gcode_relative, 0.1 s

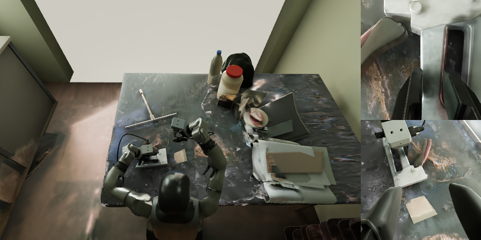R 321 16 230, 9 67 -74, 99 -14 -1, 49. L 284 158 26, 8 -55 -83, -98 -19 3, 17. Camera -165 3 1080, 57 -1 -82, 2 -100 3

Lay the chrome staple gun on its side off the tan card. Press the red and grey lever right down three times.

T1 G91 G1 X0.0 Y0.0 Z0.0 A0.0 B0.0 C0.0 S49.4
T2 G91 G1 X-0.2 Y-1.0 Z-3.1 A0.0 B0.2 C0.0 S2.7
